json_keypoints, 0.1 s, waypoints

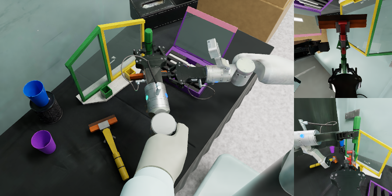R 475 10 184, 75 66 -1, 66 -75 0, 0. L 530 19 288, 72 -68 9, 69 73 0, 22. Camera 213 419 840, 33 -40 -86, -78 -63 0
{"right": {"points": [384.7, -68.7, 186.1, 468.6, 17.7, 184.5, 481.7, 2.6, 184.5]}, "left": {"points": [443.5, 101.5, 277.2, 544.6, 34.4, 287.5, 515.9, 4.1, 287.7]}}

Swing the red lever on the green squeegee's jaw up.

{"right": {"points": [405.7, -58.6, 188.6, 490.1, 27.2, 186.4, 503.2, 12.1, 186.5]}, "left": {"points": [443.4, 101.4, 277.2, 537.3, 26.8, 288.1, 523.5, 12.2, 288.1]}}
